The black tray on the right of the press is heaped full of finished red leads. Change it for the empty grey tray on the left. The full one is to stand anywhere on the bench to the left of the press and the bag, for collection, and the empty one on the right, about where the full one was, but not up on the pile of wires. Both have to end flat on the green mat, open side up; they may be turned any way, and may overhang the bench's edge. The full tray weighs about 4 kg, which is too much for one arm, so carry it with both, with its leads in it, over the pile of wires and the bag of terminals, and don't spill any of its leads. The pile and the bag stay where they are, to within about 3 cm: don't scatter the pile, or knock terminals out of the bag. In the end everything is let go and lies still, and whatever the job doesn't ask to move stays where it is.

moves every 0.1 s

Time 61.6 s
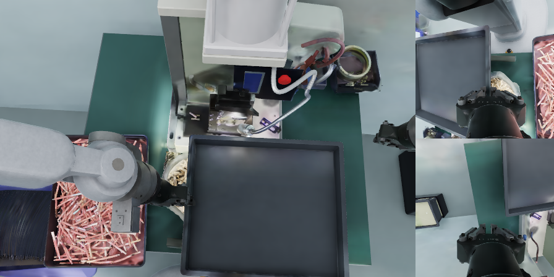C570 R586703324497597525403492523013e638610234 L489720294543590499410543505011e386595294

L529503498
L536502497
L523502497
L523502498
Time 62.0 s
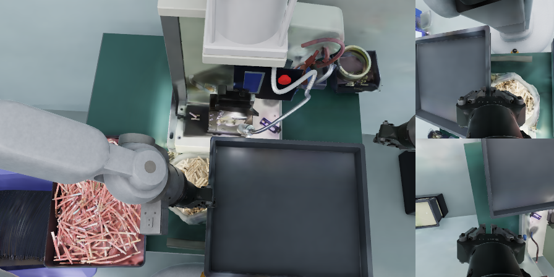C570 R586703324497597525403492523013e638610234 L501720293543590499410543504011e397596303

L529502499
L537501498e532513522
L523502499e520511513
L523502499
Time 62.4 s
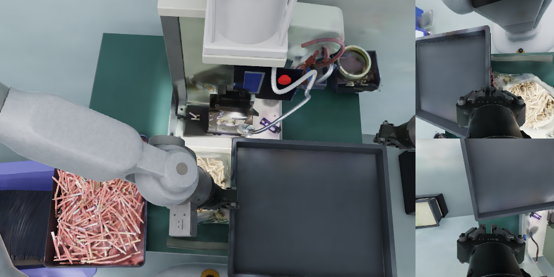C570 R586703324497597525403492523013e638610234 L513720293543590499410543505011e408600310

L529503499
L537502498
L524502500
L524503501
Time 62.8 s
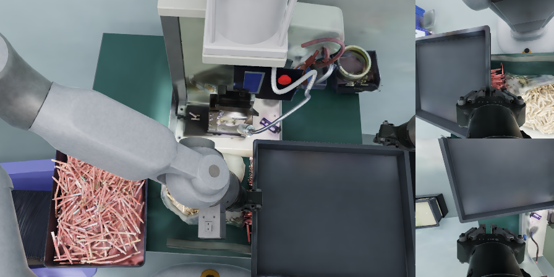C570 R586703324497597525403492523013e638610234 L525720292543590499410543505011e420602314

L529504502
L537504501
L524503502
L523506505499498500491e517517505
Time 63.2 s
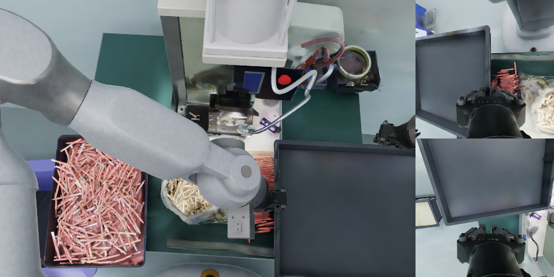C570 R586703324497597525403492523013e638610234 L537721292543590499410543504011e431606317

L528510507e522522506
L535511509
L522507507
L512515514500497501491
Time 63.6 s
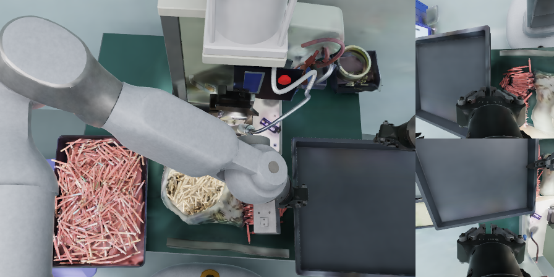C570 R586703324497597525403492523013e638610234 L547725295543590499410543503011e439612318

L508524519499496501491
L508527522499496501491
L504529520500497500491
L502529514500498500491
